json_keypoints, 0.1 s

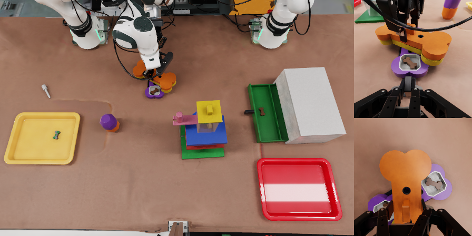R 262 -123 65, 0 1 -100, 88 -48 0, 61. L 113 -128 39, 74 2 -67, 1 -100 -2, 17. Camera 874 25 1039, -35 -3 -93, -1 100 -2
{"right": {"points": [261.4, -124.4, 185.2, 226.1, -104.1, 65.3, 297.0, -142.6, 65.1]}, "left": {"points": [23.5, -129.8, 119.3, 112.9, -146.5, 38.8, 112.6, -109.2, 39.4]}}

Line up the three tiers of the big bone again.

{"right": {"points": [258.6, -124.9, 188.2, 238.6, -113.2, 68.2, 279.0, -136.6, 68.3]}, "left": {"points": [22.6, -130.2, 120.1, 111.9, -139.1, 39.7, 111.8, -118.8, 39.9]}}
